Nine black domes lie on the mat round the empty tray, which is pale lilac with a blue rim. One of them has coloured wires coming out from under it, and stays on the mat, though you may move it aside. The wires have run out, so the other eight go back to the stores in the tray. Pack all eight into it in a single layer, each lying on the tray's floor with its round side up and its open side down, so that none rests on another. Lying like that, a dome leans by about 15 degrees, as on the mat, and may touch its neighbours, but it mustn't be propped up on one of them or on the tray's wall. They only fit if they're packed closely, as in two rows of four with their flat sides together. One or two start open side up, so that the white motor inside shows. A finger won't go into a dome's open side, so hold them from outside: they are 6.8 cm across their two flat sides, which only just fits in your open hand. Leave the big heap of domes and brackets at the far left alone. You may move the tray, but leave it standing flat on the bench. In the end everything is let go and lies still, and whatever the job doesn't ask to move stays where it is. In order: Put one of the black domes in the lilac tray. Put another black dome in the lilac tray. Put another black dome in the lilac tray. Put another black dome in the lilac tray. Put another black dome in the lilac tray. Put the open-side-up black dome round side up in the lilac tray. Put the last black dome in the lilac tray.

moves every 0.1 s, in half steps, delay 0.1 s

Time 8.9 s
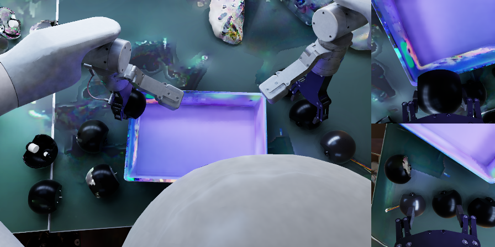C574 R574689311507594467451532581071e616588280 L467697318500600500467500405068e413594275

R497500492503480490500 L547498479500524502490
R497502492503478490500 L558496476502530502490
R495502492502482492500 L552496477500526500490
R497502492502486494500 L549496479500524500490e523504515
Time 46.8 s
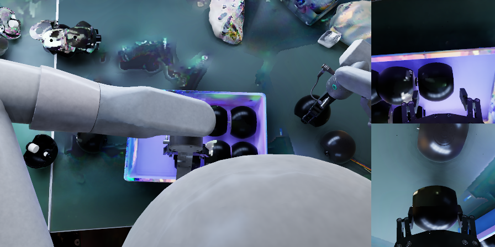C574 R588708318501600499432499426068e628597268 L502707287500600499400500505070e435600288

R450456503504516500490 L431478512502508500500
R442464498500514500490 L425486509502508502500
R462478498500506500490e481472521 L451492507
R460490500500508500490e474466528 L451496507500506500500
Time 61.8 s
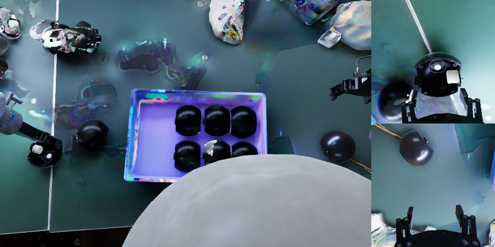C574 R598682316500600500401500511070e637593251 L410713298516599495406517529071e389602240

L502512500
L500510498
L500504498
hold
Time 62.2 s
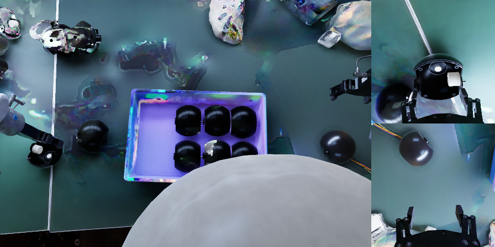C574 R598682316500600500401500511070e637593251 L410715298516599495406517529071e390603241

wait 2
L500506500
L502510500
R496500498494506500500 L502514500
R492498498490512501500 L502514498
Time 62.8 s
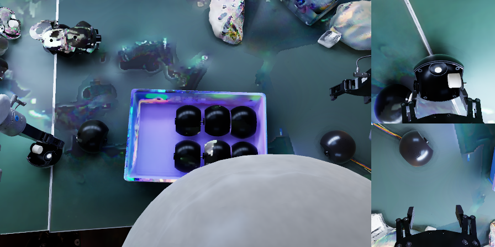C574 R598682316500600500401500511070e637593251 L411716298516599495406517529071e390603241

R488498497488512501500 L500512498
R486498497486512501500 L500512498
R484498495484514501500 L500506498500500500460
R482500495484516503500 L500502498500500500460
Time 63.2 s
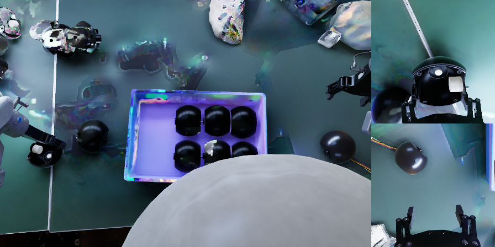C574 R595681315497599490403499522070e634590256 L411719298516599495406517529070e390604242

R476500493484516503500 L498500500500500500460
R473500490484516503500 L498500500500500500460
R469500490484516505500 L500496500500500500460
R471500490482516505500 L500492500
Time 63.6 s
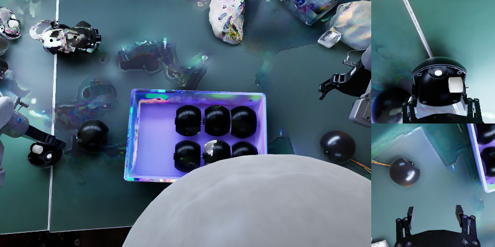C574 R590680314491597479406499535070e631588262 L411719298516599495406517529068e390604242

R471500490482516505500 L500484500
R471500490484516505500 L498476502
R471500488484516507500 L498460504
R471500488484516507500 L502448506
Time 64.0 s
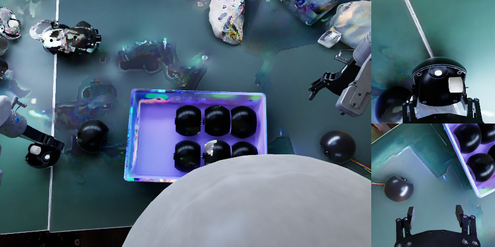C574 R583680312482593469412499547070e628587267 L411715296516599494406517529068e390603241

R471500488486516507500 L503446510496492502490
R469500488485516509500 L505450508490482503490
R469500488483516509500 L517446509484476505490
R471500488483516509500 L527442510480474507490e519448551
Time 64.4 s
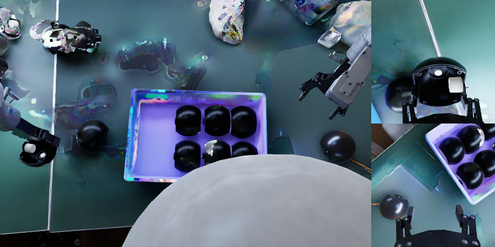C574 R576679310471588462419499559070e626588269 L412705296515598488403517518068e390600240

R471500488485516509500 L539448512480476507490
R471500488487518511500 L541454511477474509490
R469500488487518511500 L552468507476472505490
R469500490487518511500 L556476507476472505490
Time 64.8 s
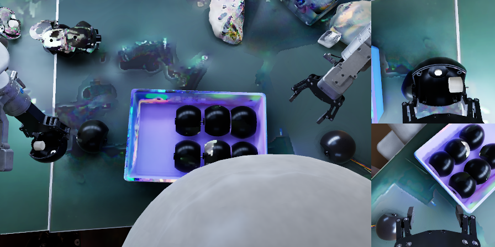C574 R571678308461582459426499567070e626589270 L421697296516596476401516498068e394591251

R467500490487516513500 L556484507476474505490e544482561
R469498490487516513500 L558490508478474501490e537502548
R469498490487518513500 L564494504478474497490
R469498490489518515500 L562494502476474497490
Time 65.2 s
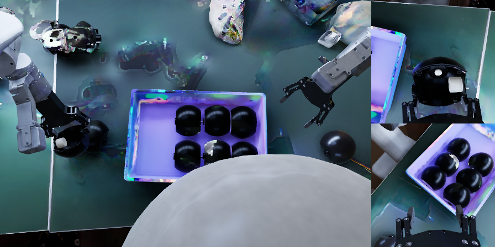C574 R564678306448574457436500577070e626591270 L434693298523590463405514473068e404586264

R467498488489518515500 L562496502476472497490
R467498488489518515500 L564496504476472495490
R467498488491516515500e515526483 L564494502477474491490
R467498488491516515500e515526481 L564496502479474491490e503534512
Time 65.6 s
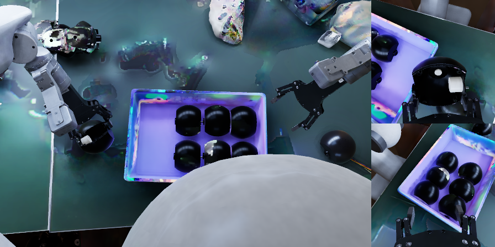C574 R556677305434564461448499586070e628594268 L450691298538580453415511449068e411589272

R467498488491518517500 L564496502479472491490e492542502
R467498488491518517500 L570492504481470485490
R467498488491516517500 L568492504481470485490
R467498488493516516500 L566492504481472485490
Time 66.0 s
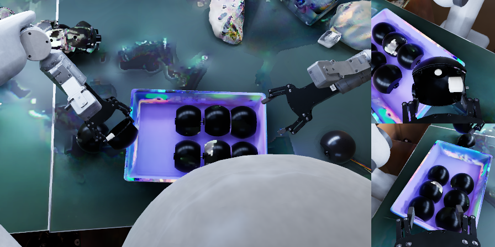C574 R551677304423554466459499591070e630598265 L463690298553570451427508432068e411595274

R467498490493518516500 L566492504483472483490e481548485
R467496490493518518500 L568492504483472481490e475552478
R467498490493516520500 L570490502483470479490
R467500490495516518500e509526485 L572490502485470479490
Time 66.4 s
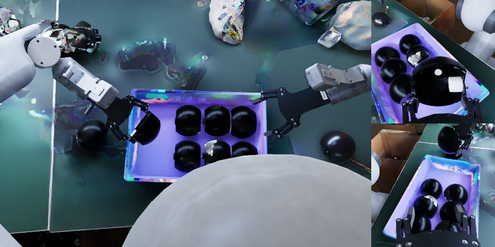C574 R543676303412542476473498596070e632601262 L479688300572554457446505416068e409603272

R467502490495516518500e509526483 L568490500487472479490
R469500490495518520500 L566492500487472477490
R467500490495518518500 L568490500487470477490e485542479
R466500492495516518500 L568490500489472477490e485544477
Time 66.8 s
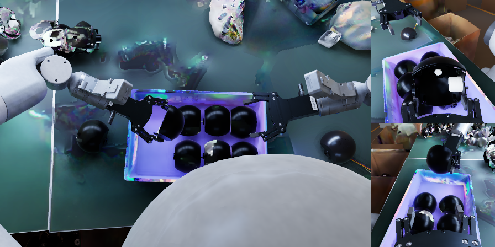C574 R536676302405529488486498599070e633605260 L493686301588538471467503406068e407608270

R480500493497508512500 L540492498495484486490
R485502491497506510500 L534492498495486486490
R482498497499510512500 L540490506497482484490
R484500493497510510500 L540494498495484486490
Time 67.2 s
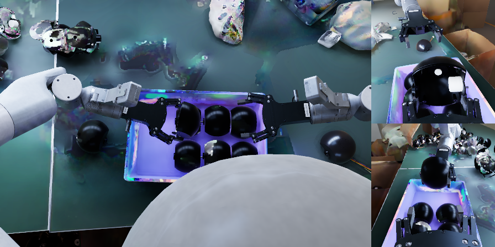C574 R532675303402521496495498600070e633607260 L503685301595526483482502402068e406614267

R491502491498504506500 L526494500497490490490
R490500493500504506500 L522494499499490490490
R490500497500506508500 L524492503499486488490
R490500493498506508500 L522494497499488488490
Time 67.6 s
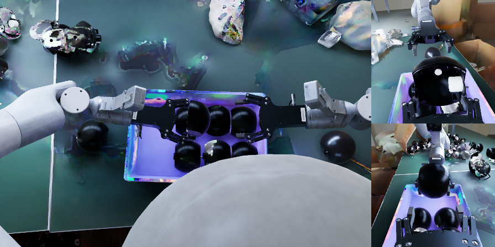C574 R530675302401516501501498600070e633609259 L508684302598518492492501400068e406618266

R490502495498504506500 L516496499499490490490
R492500496500504506500 L514496501498492492490
R494500498 L508494500500496496490
R494500496500502504500 L510494501500494494490
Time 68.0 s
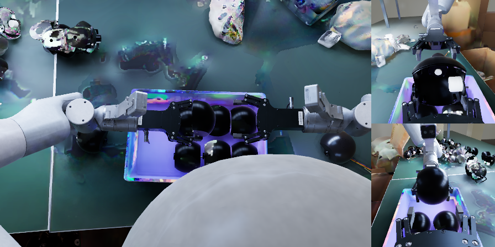C574 R529676302401512505505499600070e633610260 L511684301599512498498500400068e406621265

R492498496500504506500 L512494503501490490490e497520488
R490500495500504508500 L512496499501490490490e497524486
R490500495500504506500 L510496501500490492490
R494502496 L504496500500496496490
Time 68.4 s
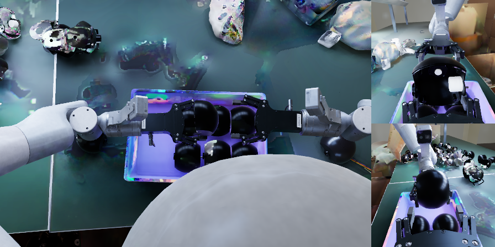C574 R528676303401508509508498600070e633611260 L513683302600507505505500400068e405624264

R496498494 L502496500
R498498496 L500494502
L500494502
L500496504
L500496504
L500496502
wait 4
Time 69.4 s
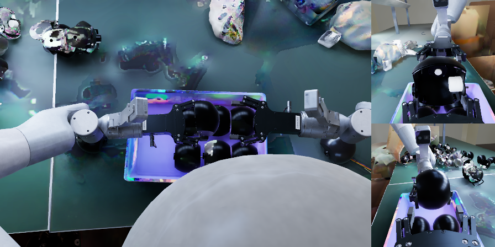C574 R528676302401507509509499600070e633612260 L514683302600506506506500400068e405624263

hold
R488498501
R476498503
R468496502498498502500
R466494502
R464498502
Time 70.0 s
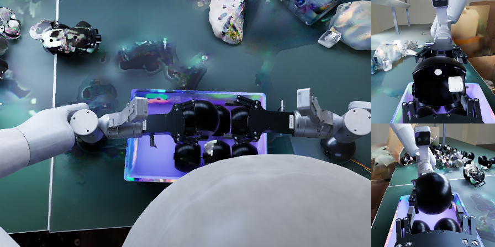C574 R524675302401507509509500600070e631612262 L514683302600506506506500400068e405624263

R462500500
R474500500
R486500505
R492502507
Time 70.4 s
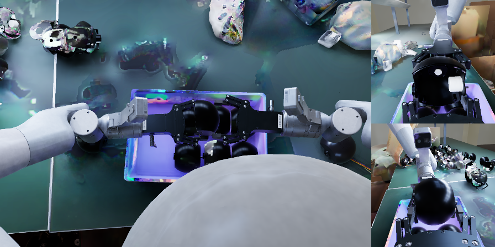C574 R518675303401507508508500600070e629613265 L514683302600506506506500400068e405624263

R494502508
R492500505
R488500503
R486500501500492500500
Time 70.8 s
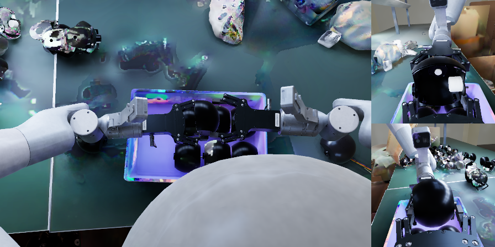C574 R517675303401507509509500600070e628614266 L514683302600506506506500400068e405624263

R484500499500484500500
R488500501500480498500e485510517
R490500499500480500500e485512517
R494500502500490500460
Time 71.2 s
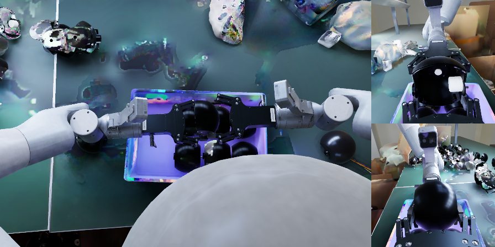C574 R515675303400507497497501600070e626615269 L514683302600506506506500400068e405624263

R496500502500498500460
R496500500500500500460
R496500500500500500460
R496500500500500500460
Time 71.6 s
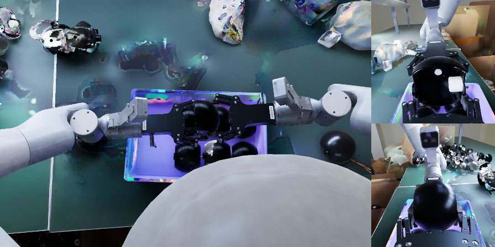C574 R514675303400507495495501600068e625616270 L513683302600506506506500400068e405624263

R498500500
R498500500
R498498500 L502500500500500500514
hold
hold
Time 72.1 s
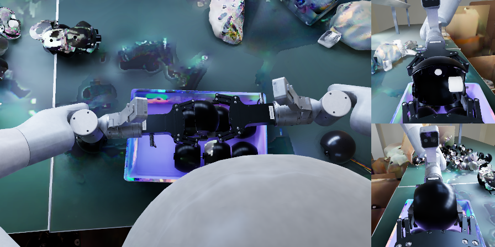C574 R514676303400507495495501600068e625616270 L513683302600506506506500400068e405624263

hold
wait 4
L494500500
L488500499
L480500501
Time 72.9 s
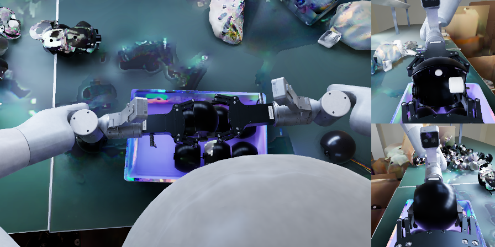C574 R514675303400507495495501600068e625616270 L513683301600506506506500400070e405624263

L472500500
R496502502500492492490 L456500499
R494504502501484484490 L446500499
R488504507505480478490 L436502500
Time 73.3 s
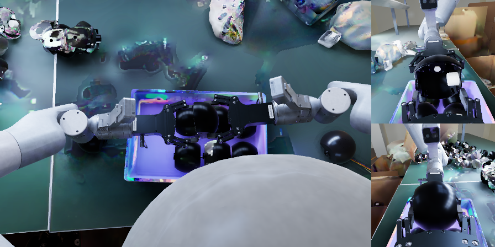C574 R514676302401511490491501600068e624615271 L507682301600505505505500400070e402623260

R483506509506476474490 L432500498
R477508509508474472490 L444506501498492508500e473490458
R473510510510474475490 L460512502497486514500e471486456
R471510508510472475490 L462512498495484518500
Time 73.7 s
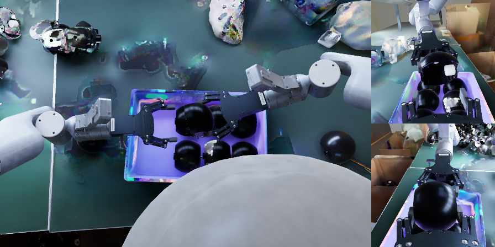C574 R511678303408530475474501597068e619610278 L495683301599509509509500400070e397619253

R471510510512472473490 L456514497495482522500
R471510510514474475490e452486539 L450512499495482522500
R473510510514474475490e448490537 L450512497491482521500
R471510510513474477490 L450512499491480521500
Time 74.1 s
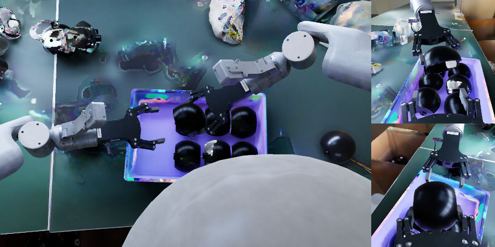C574 R506681305422549461455501590068e609606286 L486686301595525521522497403070e391614243

R469510510515474477490 L450512499491480521500
R471510508517474477490 L450514499491480521500
R471510508517472477490 L450512499491480521500
R473514510517472477490 L450512497489480521500
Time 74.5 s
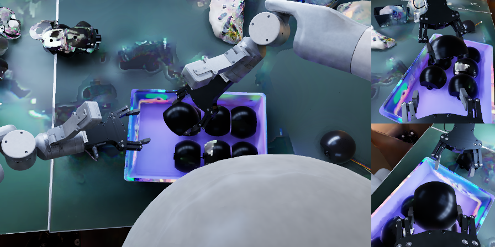C574 R501683307440565454439500580068e597603293 L476689301585542532538495407070e388608232

R471514510519474479490 L450512497487480521500
R473514508521474481490 L450512499487480519500
R475514509521474481490 L450510501487480519500
R475514509521474481490 L450512501485480519500
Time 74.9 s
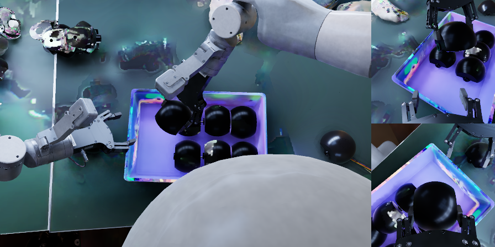C574 R497686308457578454427500568068e584599297 L466692301574556538550493414070e387605223

R473514508523474481490 L452510501485480517500
R473514508525474484490 L452510501485482515500
R475516509525474484490 L452510501485482515500
R477518509525474486490 L452512501483480517500
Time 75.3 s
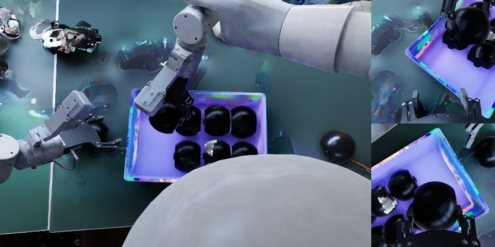C574 R491689311478590463414500551068e569595299 L454696300557571540565491424070e387603217

R477518509525474488490 L454514501481480515500
R475518509527474490490 L454516501481480513500
R478518507527474490490 L456520501483482513500
R488512501514484493490 L474512502490490507500
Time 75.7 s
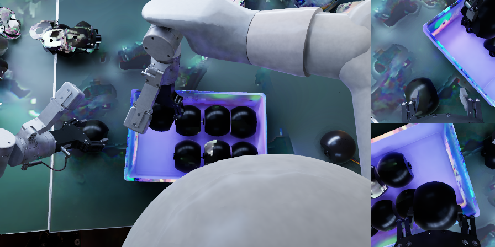C574 R487693313492597478406499534068e559592298 L444699300543582537576488436070e387603216

R490512501514486495490e484508499 L480512501490490507500
R491516509518484495490e488510499 L476516501487486509500
R484516493512484497490 L478516501488488507500
R490510495508492498490 L488508501494494504500
